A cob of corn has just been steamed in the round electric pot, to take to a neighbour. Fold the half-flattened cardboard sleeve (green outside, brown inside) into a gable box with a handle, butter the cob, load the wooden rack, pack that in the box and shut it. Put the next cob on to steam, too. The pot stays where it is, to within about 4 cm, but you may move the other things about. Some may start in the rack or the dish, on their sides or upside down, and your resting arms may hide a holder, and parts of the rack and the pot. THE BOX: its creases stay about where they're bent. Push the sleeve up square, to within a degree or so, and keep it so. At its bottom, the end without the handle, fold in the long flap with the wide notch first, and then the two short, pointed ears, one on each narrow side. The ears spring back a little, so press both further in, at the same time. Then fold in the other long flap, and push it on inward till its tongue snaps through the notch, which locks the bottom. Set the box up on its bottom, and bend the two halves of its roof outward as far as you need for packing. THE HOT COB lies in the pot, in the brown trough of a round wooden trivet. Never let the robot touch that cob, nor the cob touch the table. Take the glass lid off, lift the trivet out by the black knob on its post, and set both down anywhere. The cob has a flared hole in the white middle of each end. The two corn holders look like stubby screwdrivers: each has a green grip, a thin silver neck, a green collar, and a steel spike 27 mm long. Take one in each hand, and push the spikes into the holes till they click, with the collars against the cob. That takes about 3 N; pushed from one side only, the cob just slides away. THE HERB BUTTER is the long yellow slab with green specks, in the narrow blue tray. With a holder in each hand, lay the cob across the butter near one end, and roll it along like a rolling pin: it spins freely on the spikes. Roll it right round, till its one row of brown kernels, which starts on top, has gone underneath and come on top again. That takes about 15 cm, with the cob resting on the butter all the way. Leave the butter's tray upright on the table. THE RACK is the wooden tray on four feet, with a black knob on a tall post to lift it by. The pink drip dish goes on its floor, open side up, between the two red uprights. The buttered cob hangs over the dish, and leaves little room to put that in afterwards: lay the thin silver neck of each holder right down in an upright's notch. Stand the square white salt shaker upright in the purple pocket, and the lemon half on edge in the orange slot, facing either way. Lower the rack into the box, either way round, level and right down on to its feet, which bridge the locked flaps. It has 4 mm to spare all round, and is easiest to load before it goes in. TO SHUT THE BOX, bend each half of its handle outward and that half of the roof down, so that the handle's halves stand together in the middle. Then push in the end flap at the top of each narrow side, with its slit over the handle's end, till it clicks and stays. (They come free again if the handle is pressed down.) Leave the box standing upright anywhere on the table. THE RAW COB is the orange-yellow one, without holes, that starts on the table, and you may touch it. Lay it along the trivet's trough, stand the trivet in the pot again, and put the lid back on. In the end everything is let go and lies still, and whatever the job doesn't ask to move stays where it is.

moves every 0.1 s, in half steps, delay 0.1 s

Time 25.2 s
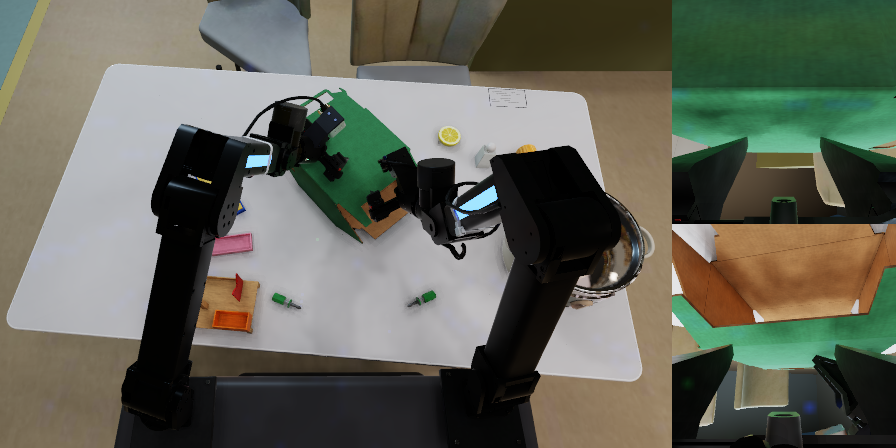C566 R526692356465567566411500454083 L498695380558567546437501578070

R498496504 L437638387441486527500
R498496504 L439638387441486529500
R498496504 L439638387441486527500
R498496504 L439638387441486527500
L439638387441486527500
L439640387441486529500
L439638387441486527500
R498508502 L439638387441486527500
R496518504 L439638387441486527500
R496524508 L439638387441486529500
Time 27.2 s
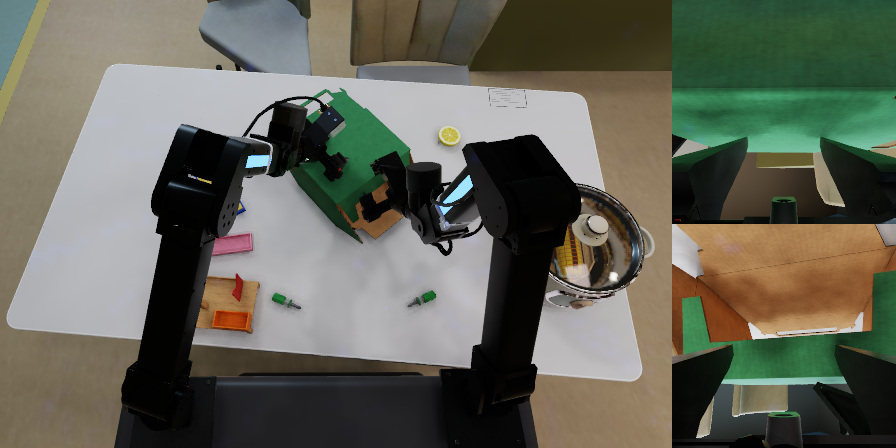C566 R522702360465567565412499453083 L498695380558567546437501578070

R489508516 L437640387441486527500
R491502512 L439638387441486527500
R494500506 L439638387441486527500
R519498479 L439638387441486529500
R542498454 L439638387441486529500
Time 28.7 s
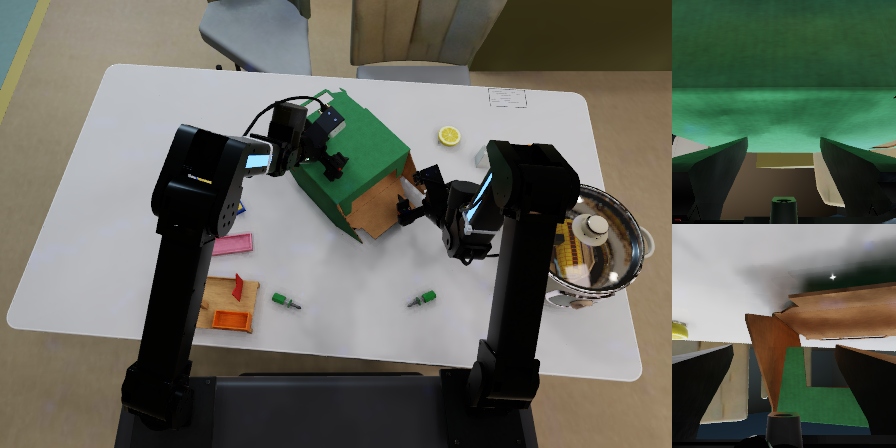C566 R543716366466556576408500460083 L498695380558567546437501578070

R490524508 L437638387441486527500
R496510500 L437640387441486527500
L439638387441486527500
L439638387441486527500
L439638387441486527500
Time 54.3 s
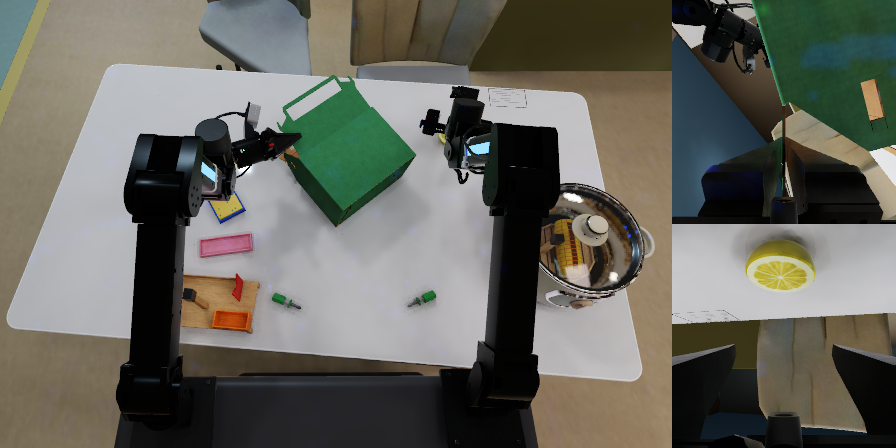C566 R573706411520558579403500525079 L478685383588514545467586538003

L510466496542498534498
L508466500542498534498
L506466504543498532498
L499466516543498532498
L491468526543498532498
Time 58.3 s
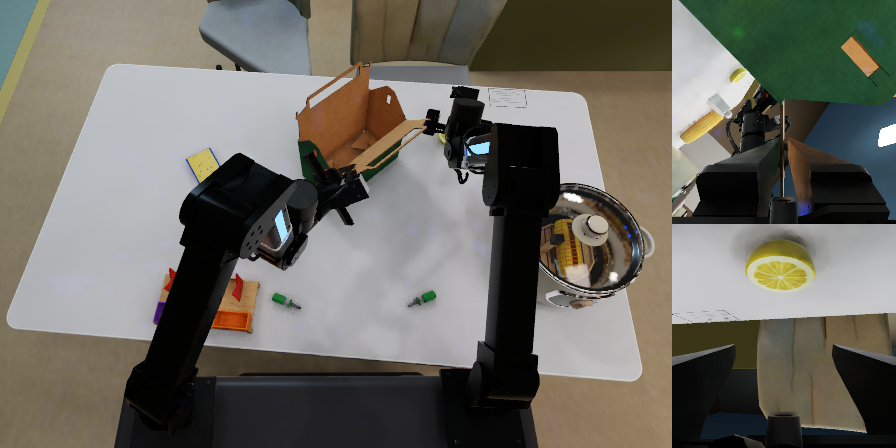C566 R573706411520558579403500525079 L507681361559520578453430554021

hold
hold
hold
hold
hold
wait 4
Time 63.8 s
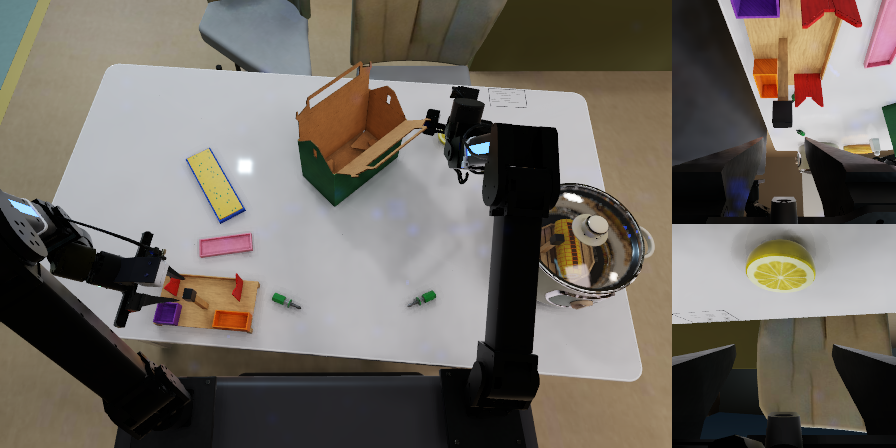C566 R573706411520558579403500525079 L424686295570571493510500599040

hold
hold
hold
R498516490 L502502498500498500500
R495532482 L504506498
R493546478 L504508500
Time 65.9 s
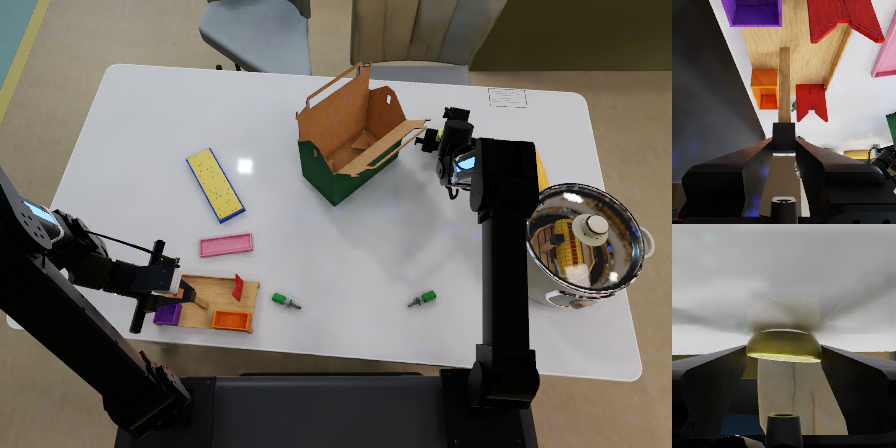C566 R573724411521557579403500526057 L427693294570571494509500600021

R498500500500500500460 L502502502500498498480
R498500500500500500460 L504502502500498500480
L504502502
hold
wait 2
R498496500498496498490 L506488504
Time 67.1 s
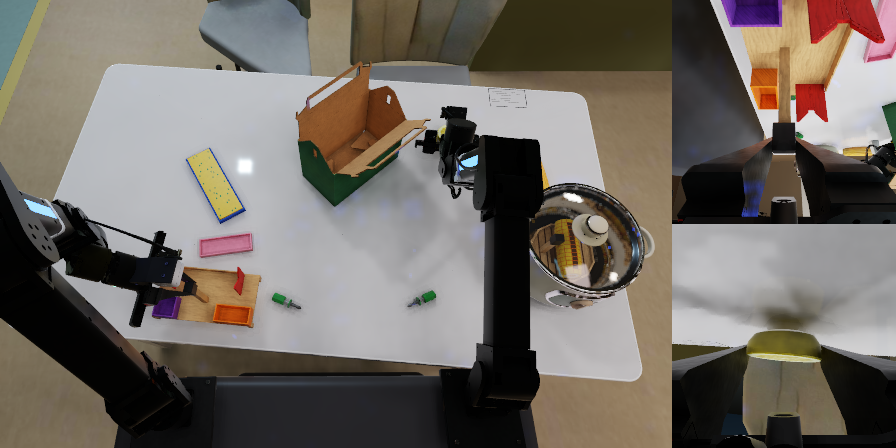C566 R572720410517558579402511513057 L433685297569573495509499600021

R490458490495462470490 L608490545498486494490
R485462479496458468490 L604494553500484496490
R478470465496452462490 L601494555500482496490
R472476457494448458490 L603492555500482496490
R470478453494444456490 L603492557500482496490
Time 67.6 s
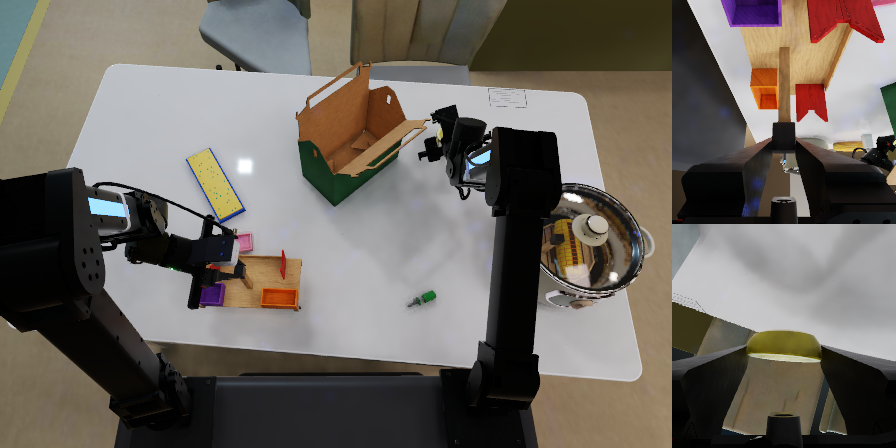C566 R569714403507560580409537480057 L458684306569572498502500600021

R468478454496444456490 L605492557500482496490
R468480454496442456490 L605492557500482496490
R468482452494442456490 L605490557502484496490
R466482450494442456490 L603492561502484496490
R464486448494442456490 L603492565504484496490
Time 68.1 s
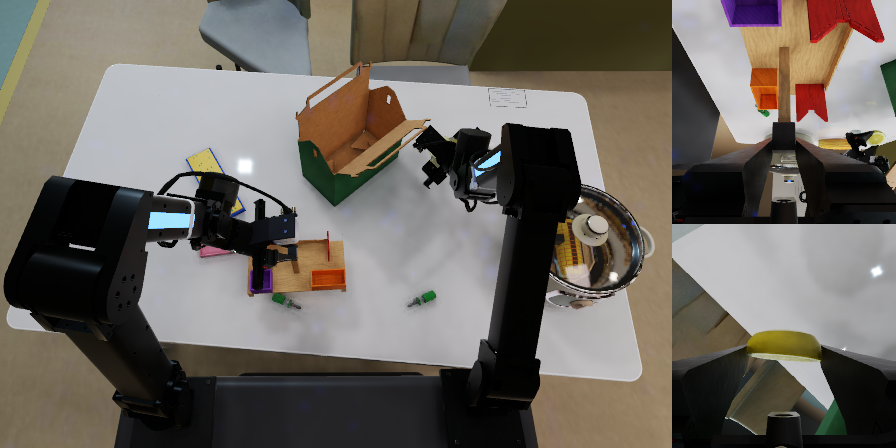C566 R563710391495565576443561445057 L482684316569572504493502600021

R463488446492442456490 L599496561504484498490
R463488444492442456490 L597498557504486498490
R463488444492442458490 L572508545504488498490
R463490444490442457490 L548514536504492496490
R463490442490442457490 L523522525504494496490
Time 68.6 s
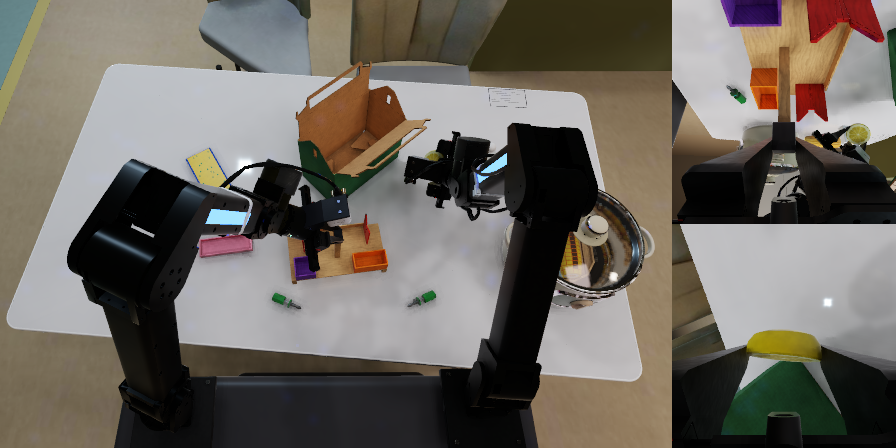C566 R556708378488573568495568426057 L501687324568573508485503599021

R463490442490442457490 L513522523506498496490
R467492440490442455490 L509516518508500496490
R469492440490444455490 L509514516508500496490
R469492438490444455490 L509508516508500496490
R469492438490444455490 L507508514506500498490
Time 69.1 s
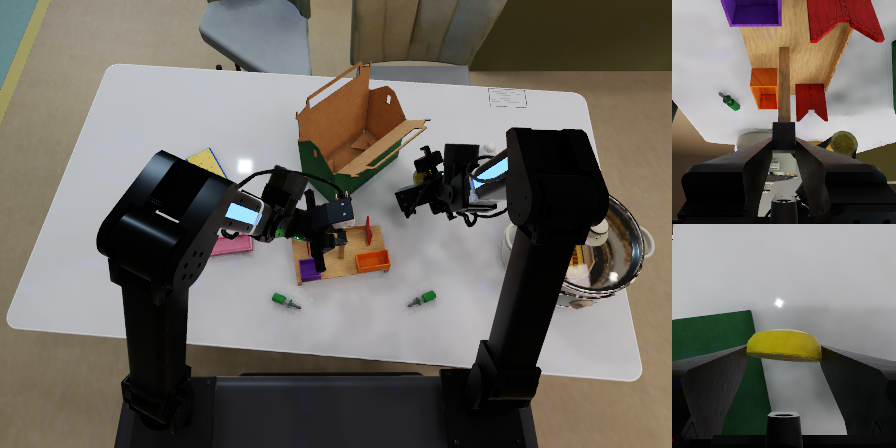C566 R549706365488581557549555432057 L502693325569572509484502599021

R473492445490450459490 L504506510
R478494451490456465490 L502506508
R484496459491464474490 L502506508
R486498465493472478490 L500506506
R489498473495480486490 L500504506502498500524
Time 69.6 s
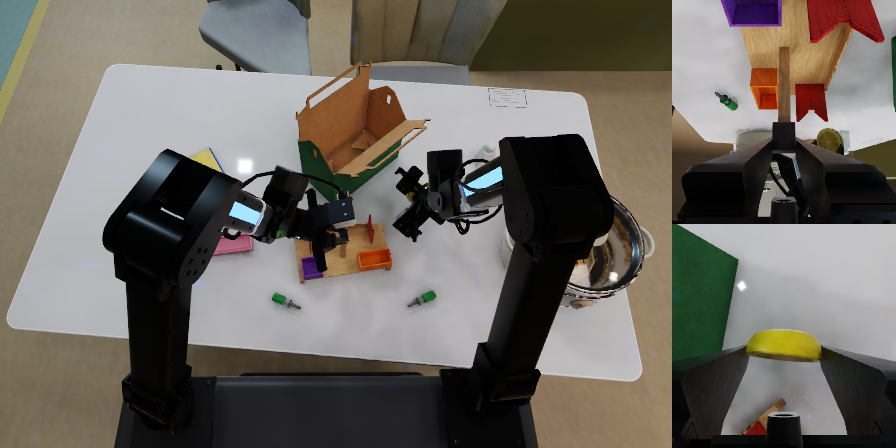C566 R544704356494587550580534451057 L503693326570571510485502599021

R491498482494486492490 L500504506502498500524
R497498488496494496490 L500504508502498500519
R496500490 L502500510
R496498494 L502498510
R498498494 L502498510
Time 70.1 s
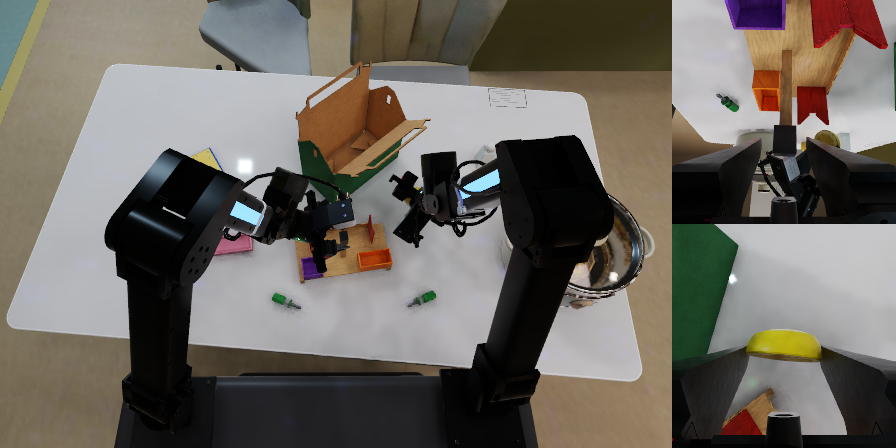C566 R543704354495587548584530454057 L502694325569572509484503599043

R498498494 L502498510
R496500494 L502498510
R496500494 L502498510
R496500494 L502498510
R496500494 L502498508
R496500494 L502498506
R498500494 L500500504
R498500494
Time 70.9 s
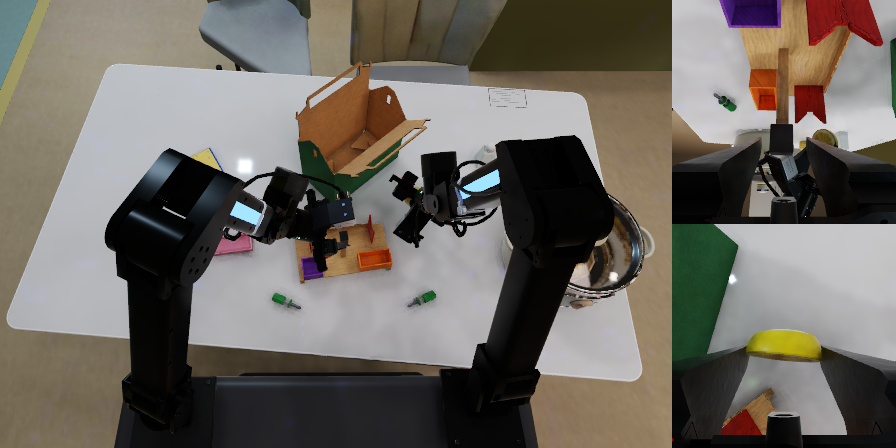C566 R543704354495587548584530455057 L502694326569571510484501599043

R496500494
R496500494
R498498496
R498498496
R498498496
R498500496
R498500496
R498500496
R498500496
R498500496
R498500496
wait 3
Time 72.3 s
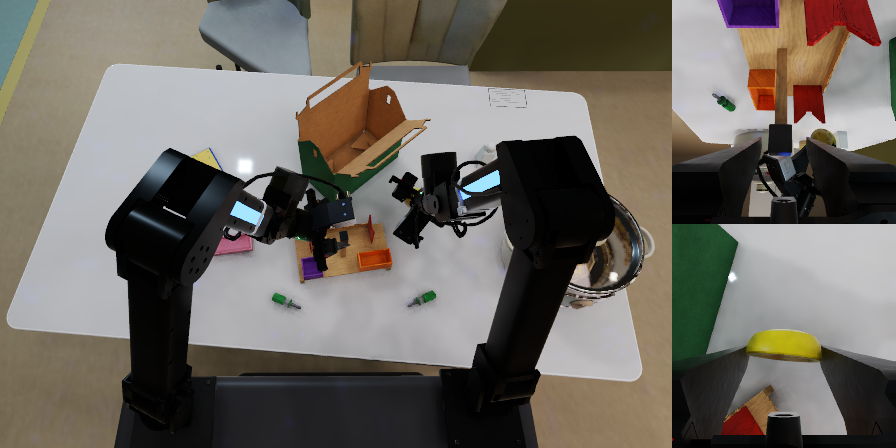C566 R543704354495588548584530455056 L502694326569571511484501599043

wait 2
R492498492500494498490 L492486500
R485496481498488496490 L484474499
R472492467498478490490 L470454495498498500500
R462490454499470486490 L458444492496496500500
R455490442497464482490 L450466492484476497500
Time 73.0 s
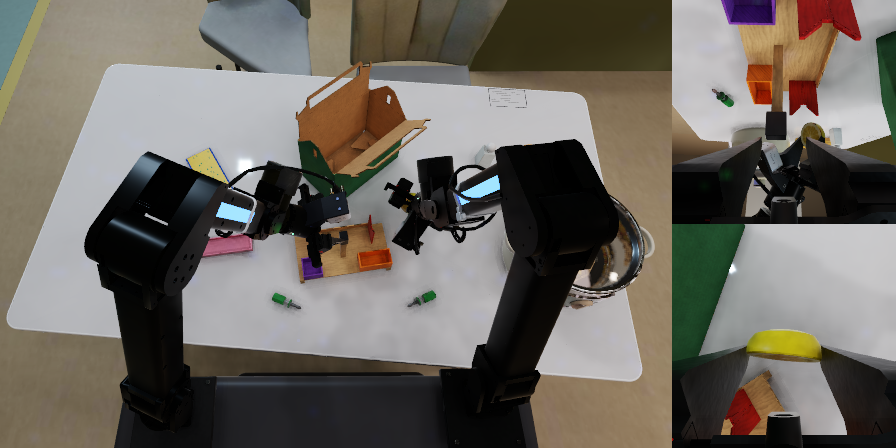C566 R538702348492589546590526465056 L497687327569572513481501598043

R453488436497460478490 L444496493472456495500
R451486434497458476490 L442518497462440494500
R453488432497458476490 L444520505464436494500
R453488432497458478490 L445520509466436494506
R455488432495458476490 L445520509466436494506
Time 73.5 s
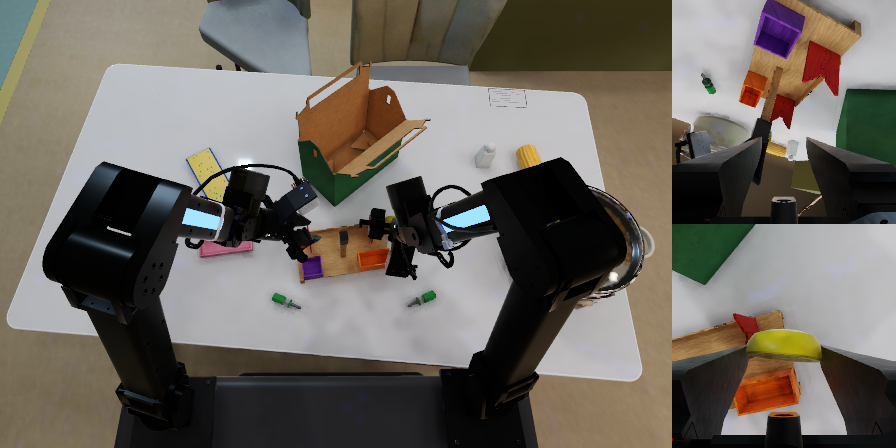C566 R526699332491591541599511497056 L483690327563574523442525578045

R465500446497468482490 L443522509468436494505
R478514459499478486490 L443524509468436494500
R489518475500488490490 L442524507466436494500
R491516486502494494490 L442524507466436494500
R494510494 L442526505466436494500
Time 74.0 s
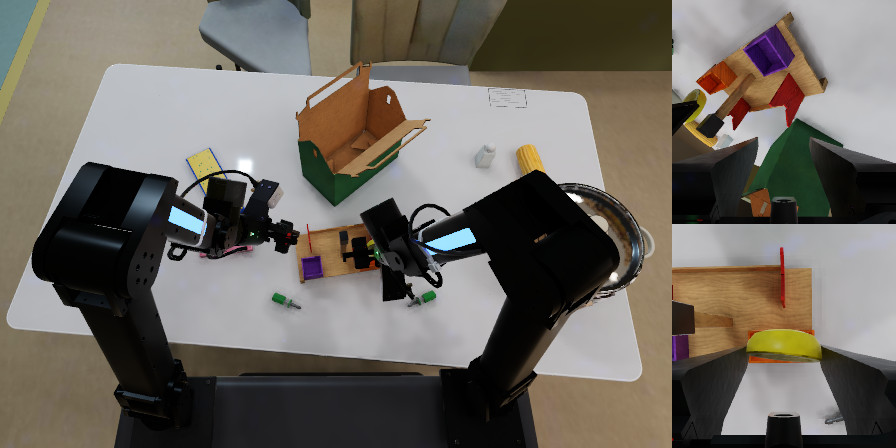C566 R520701322492592537599502515056 L470695329552579532415542532050

R496508498502498496490 L442528505466434494500
L440528503464434494506
L440528503464436494506
L440526503464436496505
L442526501464436496500
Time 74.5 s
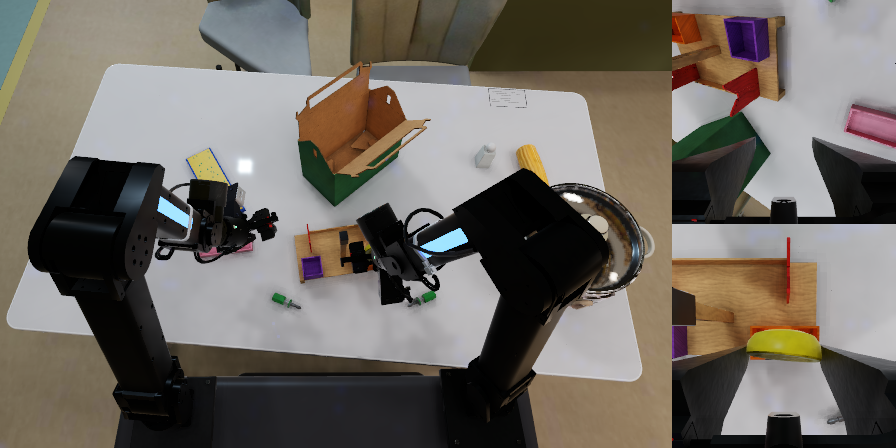C566 R519702321493593537599501516056 L457701331538586533415547475056

L440528499464436496500
L438528499464434496500
L438528499464434496500
L440528499464436496500
L440528495462436496505
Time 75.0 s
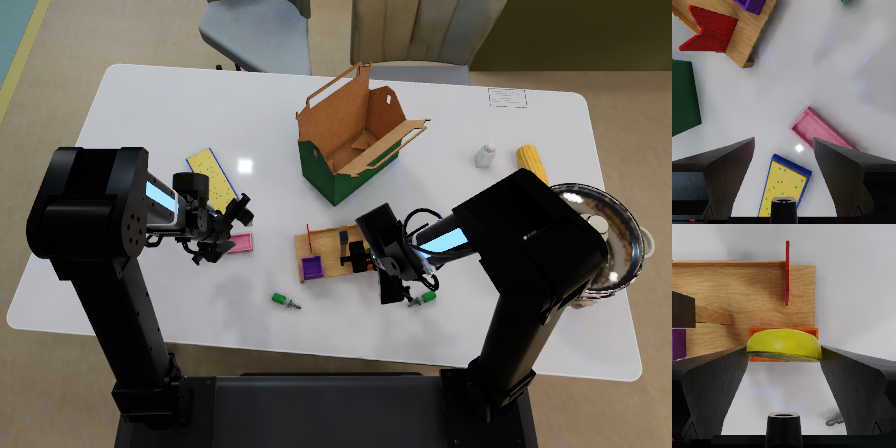C566 R519702322494592538599500516056 L443707332527593525443537427056

L440528495462436496505
L440528493462436496505
L440528491462436498500
L446524489464442498500
L454522490468448498500
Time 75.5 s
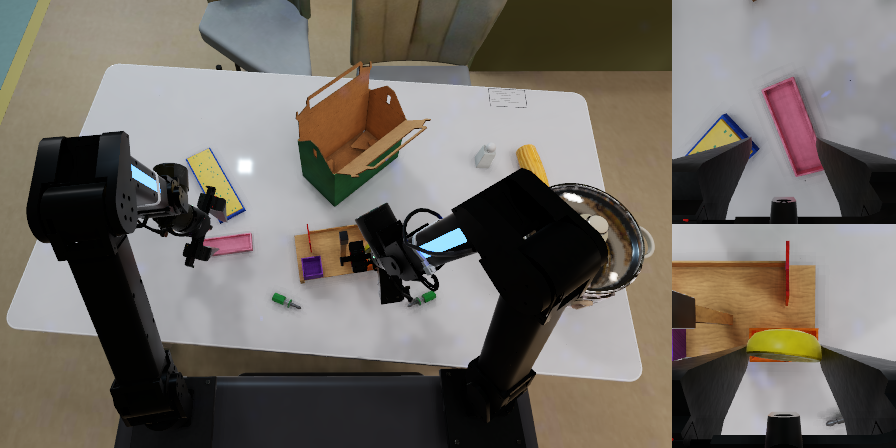C566 R519702322494592538599500516056 L430713334522597512487515402063

L465518488474458499500
L471514487478466499500
L481510487482478499500
L487508487486486501500
L493504488492494502500
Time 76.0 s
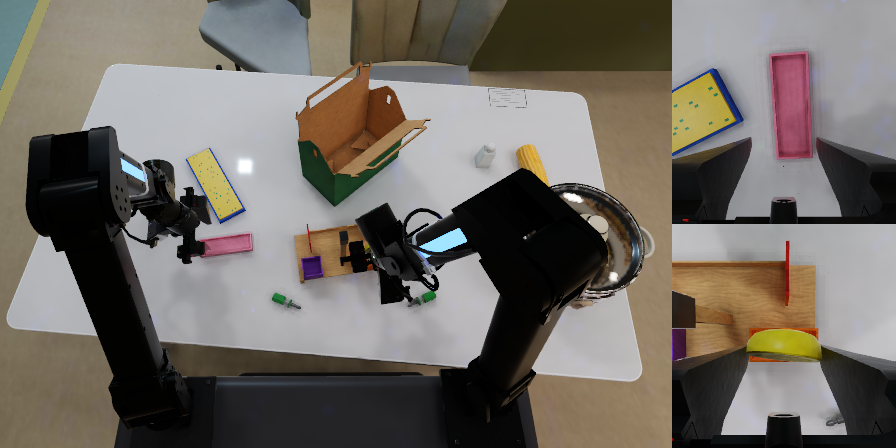C566 R519702322494592538599500516056 L424716334522597505510503401063

L497502488494498502500
L496502490494498502500
L498502490
L498502490
L499502488
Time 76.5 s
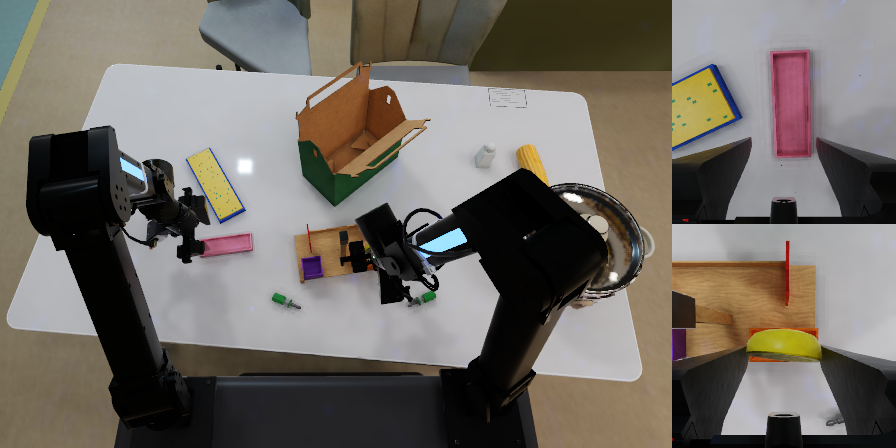C566 R519702322494592538599500516056 L424716334522597504512502401063

L498502490
L498502492
L498502492
L498502492
L498502494
L498502494
L498502492
L498502494
L498502494
L498502494
L498500494
L498500494
L498500494
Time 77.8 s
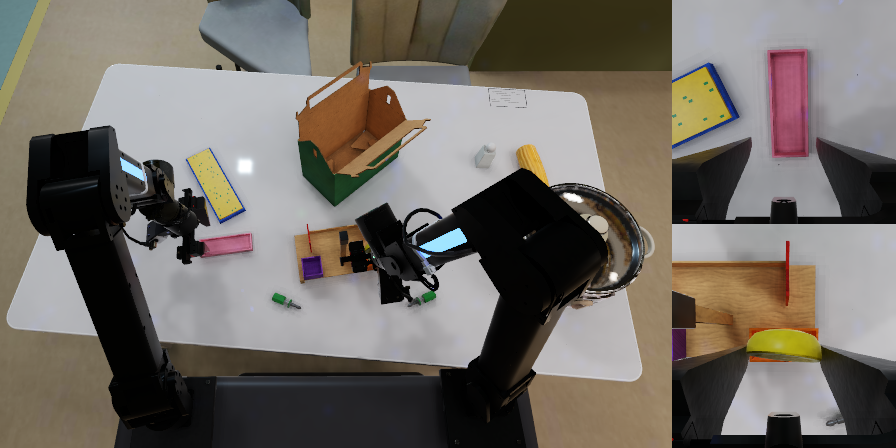C566 R519702322494592538599500516056 L423716333522598503512500401063

L498500496
L498500496
L498500496
L498500496
L498500496
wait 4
R500504502
R500510506
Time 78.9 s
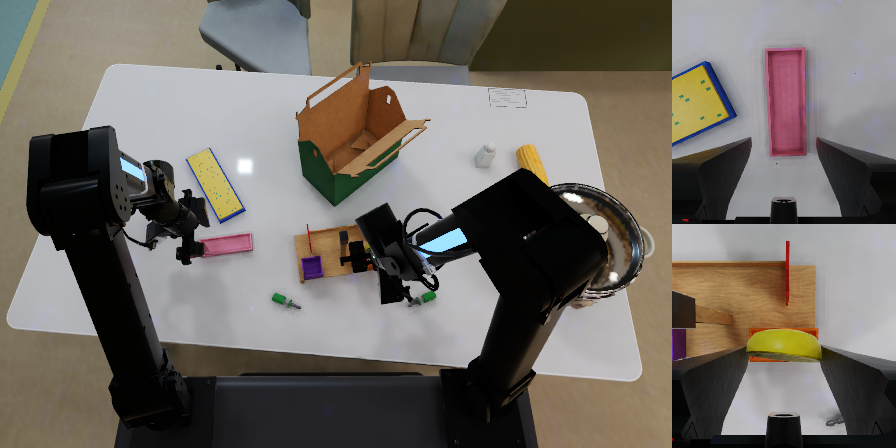C566 R519703322494592538599500516056 L423716333521598502512500401063

R500508506
R500510504
R500512502
R502516502
R502516502
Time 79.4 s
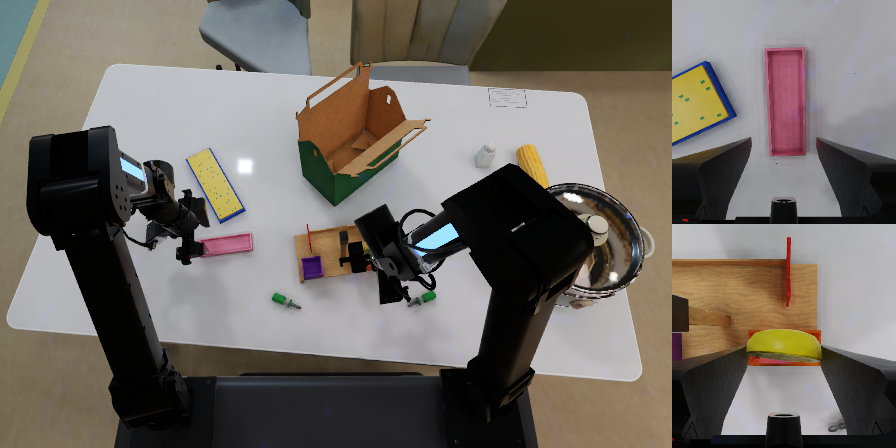C566 R519705322494592538599500516056 L423716332521598502512499401063

R502516500
R500512500
R500512500
R502514500
R502516500
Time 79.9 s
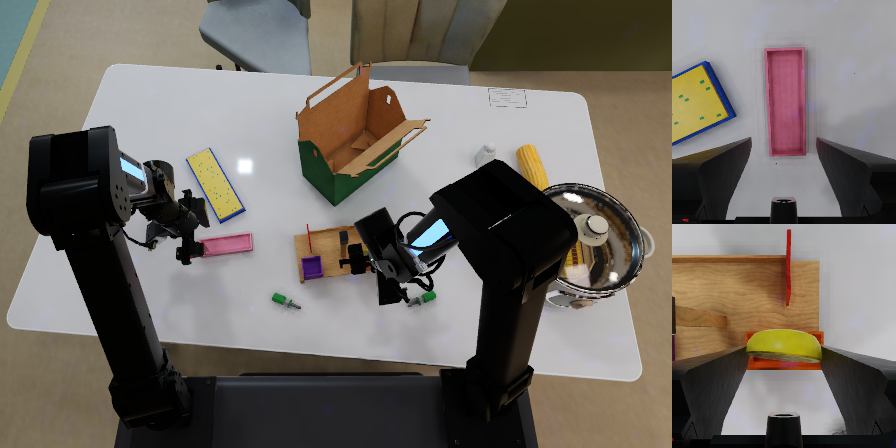C566 R519709322494592538599500516056 L423716332521598502512499401063

R500516500
R500516500
R500512500
R500506500
hold
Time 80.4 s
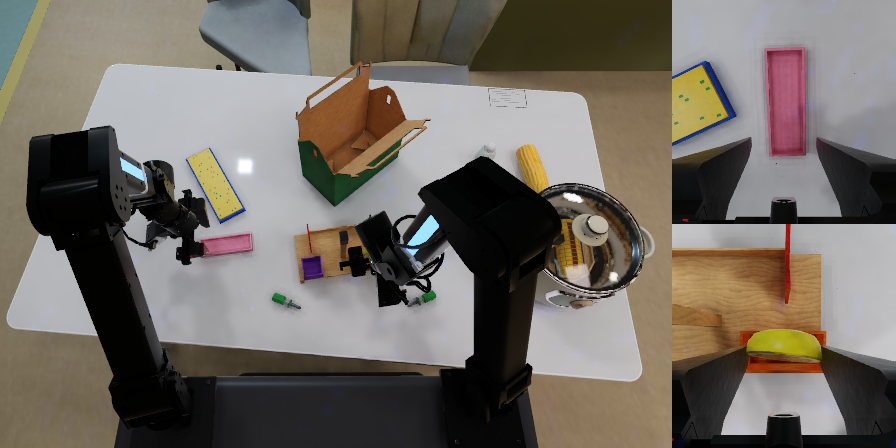C566 R519712322494592538599500516056 L423716332521598502512499401063

hold
hold
R500502500498500502514 L508516496500498500500
R500502500500500502514 L514530493500494500500
R500500500500500500512 L510538494502494500500
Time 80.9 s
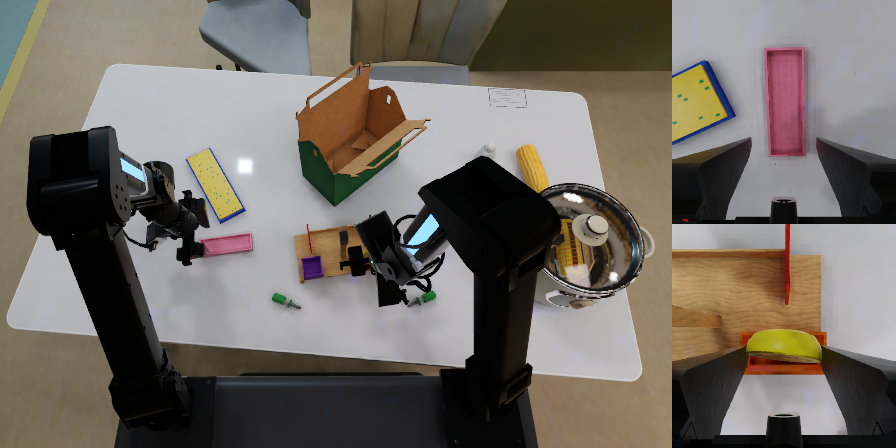C566 R519712323494592538599500516067 L424718332521598502514499401063

L508538500
L504530504
L504526504
L504514504
L502508504
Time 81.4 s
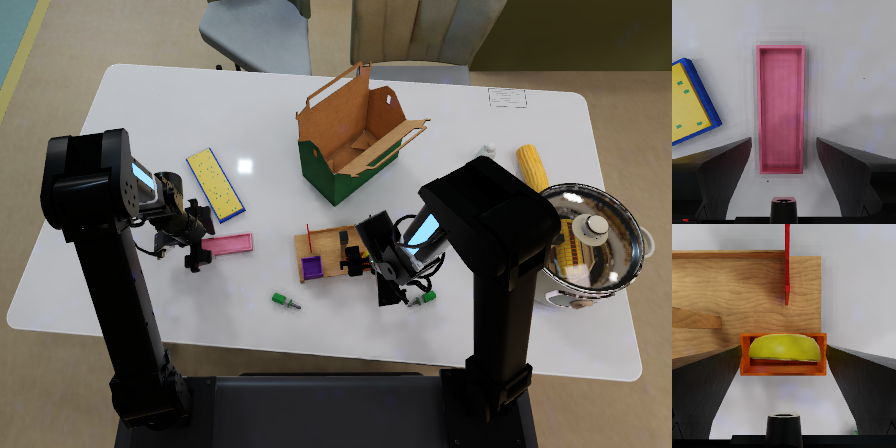C566 R519712323494592538599500516069 L425724331521598503515500401063

L502504504500500500460
L502504502500500500460
L502504500500500500460
L502504500500500500460
L502504498500500500460
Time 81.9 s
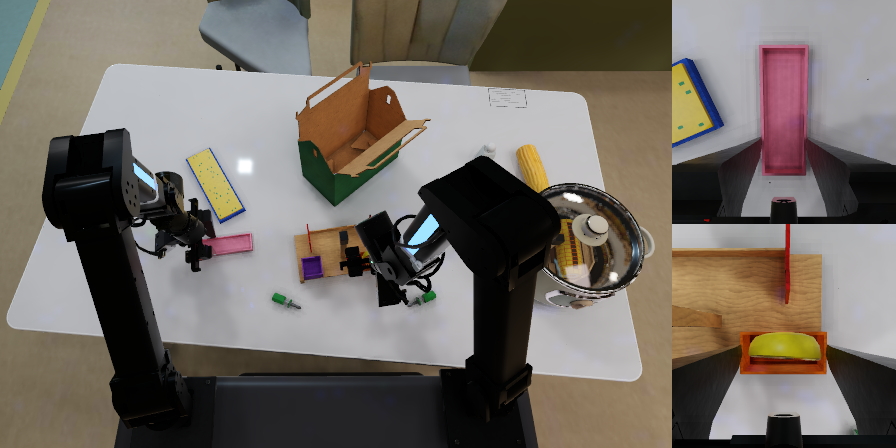C566 R519712322494592538599500516069 L425724332521598503515500401043

L502504498500500500460
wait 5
R502486498 L504488498
R504470496500502500500 L508474498
R510448494498506502500 L516446503498500498490
R516436491498508502500 L520426507500498496490
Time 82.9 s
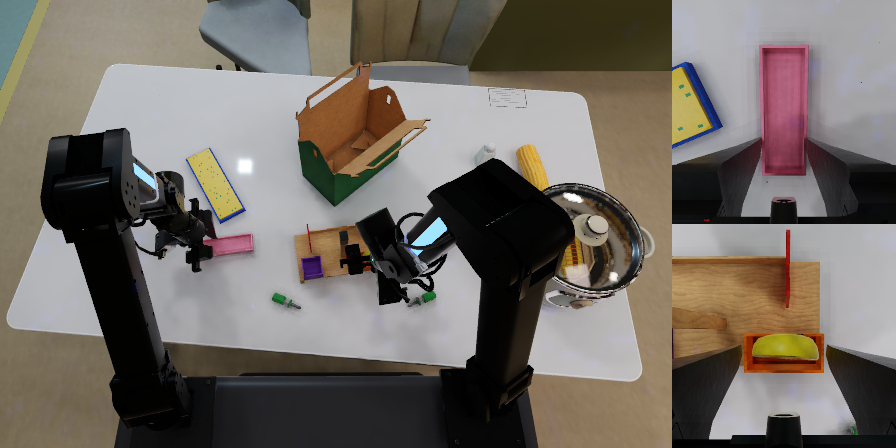C566 R519706323493592539599501515069 L426720331521598503515500401043

R534454510494532508500 L556426507501492488490
R551480526491556514500 L590436506501488480490
R560498541491570518500 L612446509499488476490
R558500547493572520500 L611448513499488478490
R558502551493570522500 L612454511499488482490
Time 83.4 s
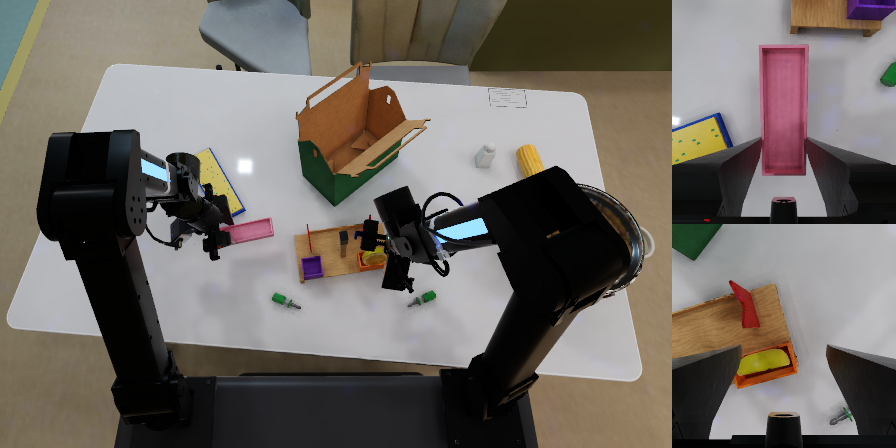C566 R530699330499593537597510476069 L445706334530595505521499402043

R560502551493570522500 L614458509497488482490
R560502551493572522500 L616462512499486486490
R556502549493572522500 L615462514500486490490
R556504547493572524500 L617464514502492496490
R558504547493570524500 L614468511504494502490
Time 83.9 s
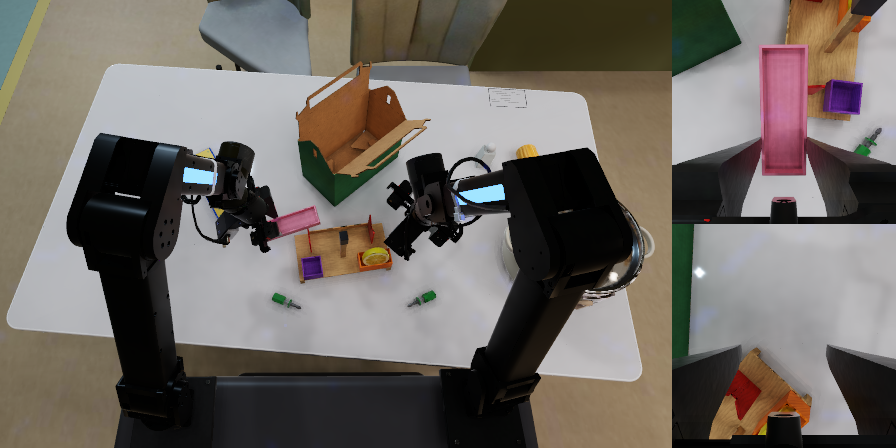C566 R544699343504595532567521429069 L472698334537593506527495404043

R558504547495572524496 L600476503503504514490
R556504547495572522500 L588482494501512522490
R554504547497572522495 L561498491499514522490
R554502545497572524500 L537516488495512518490
R556502545497572524500 L518522491495508512490
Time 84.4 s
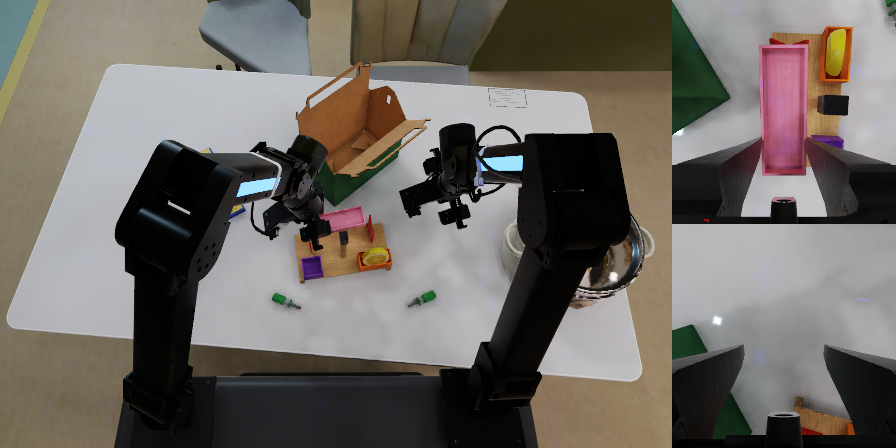C566 R558699355506596527516526405064 L491697333525597504518500402043

R556504547497572524500 L512520497498506508490
R556504549499572524494 L510512498500504504490
R558504549499572522494 L506506500
R556504549501574522495 L504500502
R554506547501574522500 L504500504
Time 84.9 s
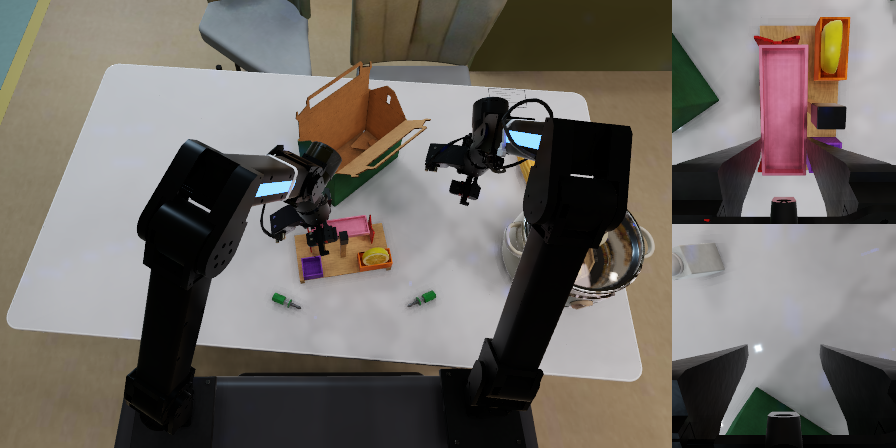C566 R573699368505597524459524412058 L493700332521598503516499401043

R554508547501574524500 L504500502
R554508549503574522500 L502498504
R552510551505572522500 L502498504
R550514550505572522500 L502498504
R546520550507572524500 L502498504
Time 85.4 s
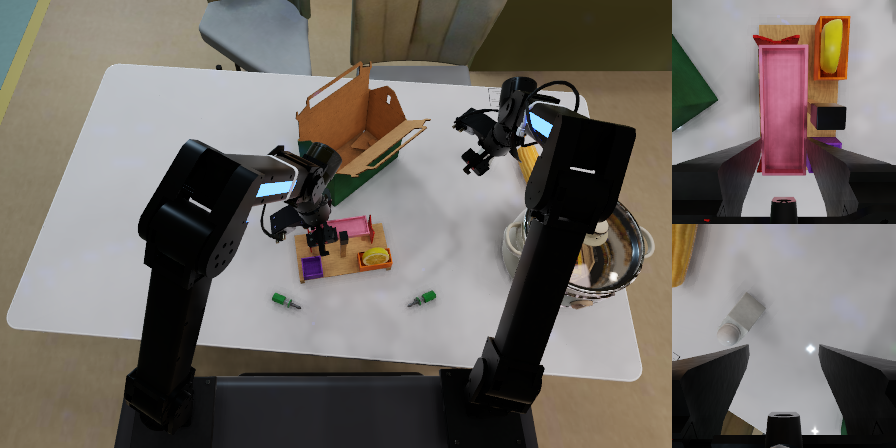C566 R585700380504597525416517449057 L493700332521598503516499401043

R542524546509572524500 L502498504
R528526539511564523500 L502498504
R520526535513558521500 L502498504
R514522533513546517500
R515518531513538515500
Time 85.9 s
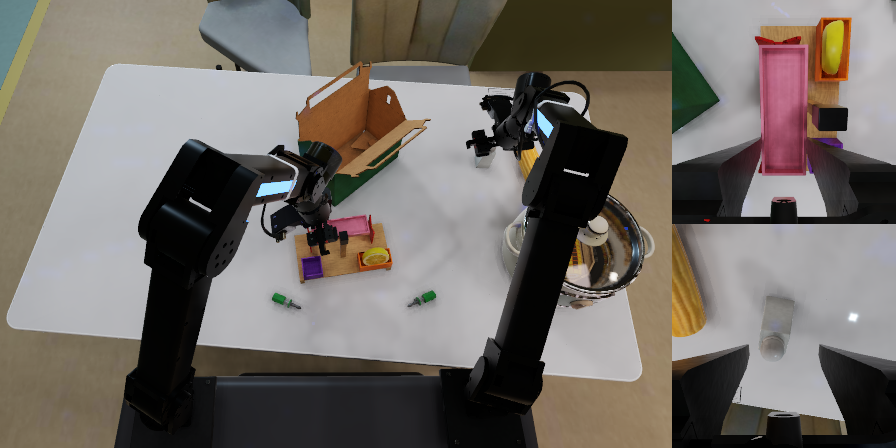C566 R592706388502596530400504493057 L493700333521598503516500401043

R513512523510526510500
R509510518508518506500
R507506512506510502500
R506504510504504500500
R504504508
